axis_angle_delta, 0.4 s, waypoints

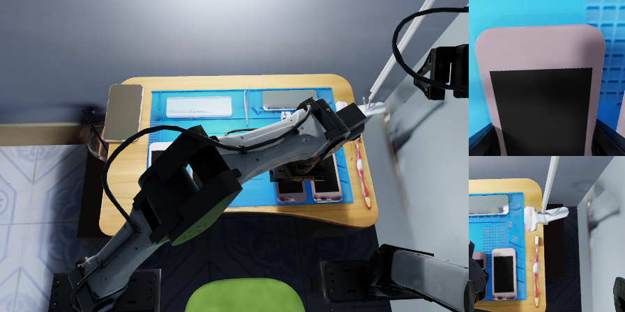R 273 -314 308, 50 0 -87, 0 -100 -1, 98. L 227 -116 17, 3 3 -100, 0 -100 -3, 65. Camera -10 40 723, 37 -5 -93, -4 -100 3

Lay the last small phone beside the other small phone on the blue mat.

right position: 0.0 0.1 0.1; rotation: 0.00 0.09 1.00 0.6; gripper: 9.8
left position: 0.1 -0.2 -0.1; rotation: -0.96 -0.26 -0.08 1.0; gripper: 7.8
